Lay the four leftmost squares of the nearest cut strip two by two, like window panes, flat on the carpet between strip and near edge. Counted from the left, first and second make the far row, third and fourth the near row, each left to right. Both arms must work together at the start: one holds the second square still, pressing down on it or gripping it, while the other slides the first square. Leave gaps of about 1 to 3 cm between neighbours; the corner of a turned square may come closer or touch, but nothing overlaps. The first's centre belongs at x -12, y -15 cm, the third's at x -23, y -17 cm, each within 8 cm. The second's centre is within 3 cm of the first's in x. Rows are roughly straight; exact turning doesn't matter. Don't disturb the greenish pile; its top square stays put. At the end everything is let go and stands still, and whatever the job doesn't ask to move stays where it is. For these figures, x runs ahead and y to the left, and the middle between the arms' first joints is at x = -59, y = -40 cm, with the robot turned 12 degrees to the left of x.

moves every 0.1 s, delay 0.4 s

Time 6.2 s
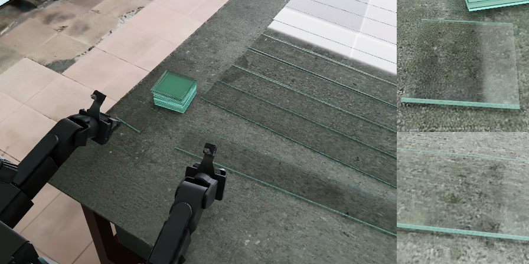C548 R512744441532550580593498464037e478732328 L441743485548552571582501443037e368732392

R487503526497495500500 L508502515
R489506521497497502486 L506506513498500502487
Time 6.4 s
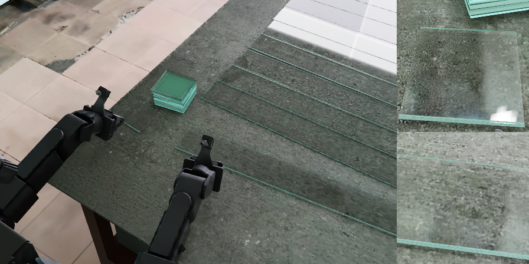C548 R510745446530552580594498466034e479730333 L443744487548553570582501443034e370731396

R486510523496496502486 L507510512497501502487
R483507528496496503493 L509508515497501502493
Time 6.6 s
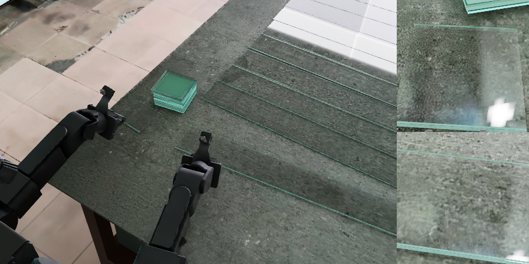C548 R507746452526555580595499469023e481728337 L445746490548556568582501442023e372730399

R484501525498496502500 L508502514498501501500
R487504518498497502500e507486518 L506503510
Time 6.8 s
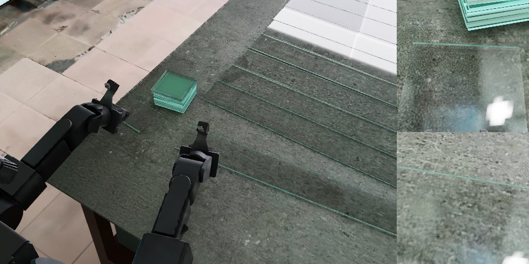C548 R507746457525555579596498471020e484725342 L447745493548556567581501442020e374728402

R490507513497498502500e509488514 L503506507498501501500
R495504510497497498500 L502506506
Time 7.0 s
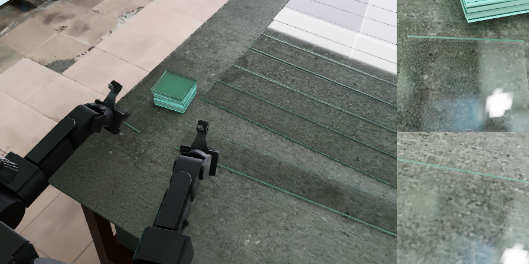C548 R505749461523558578596498473008e484723346 L449748495547559566581501442009e375727405

R498503508 L503502507
R495503508 L502500507499500501500
